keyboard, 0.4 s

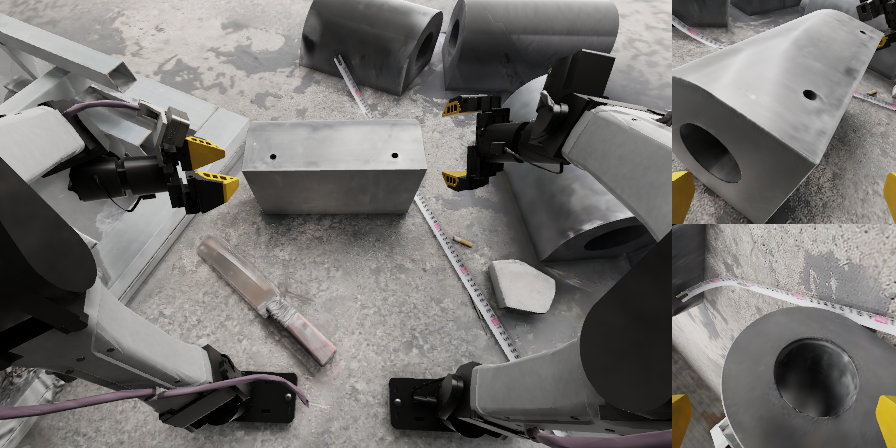R 198 420 352, -48 68 56, 8 67 -74, 94. L -193 398 291, 86 34 37, 47 -31 -82, 94. Camera 559, -1 91 42, 100 2 0

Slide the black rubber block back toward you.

esc
